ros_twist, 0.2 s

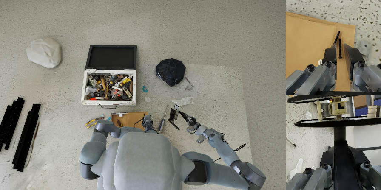R 345 -288 223, 66 70 -27, 31 8 95, 22. L 332 -10 39, 60 17 -78, 28 -96 1, 12. Camera 60 12 1502, 31 1 -95, 6 -100 1

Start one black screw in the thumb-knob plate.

right_twist: {linear: {x: 0.000, y: 0.000, z: 0.000}, angular: {x: 0.00, y: 0.00, z: 0.00}}
right_gripper: {position: 0.000}
left_twist: {linear: {x: 0.001, y: -0.003, z: 0.000}, angular: {x: 0.00, y: 0.00, z: 0.00}}
left_gripper: {position: 0.011}
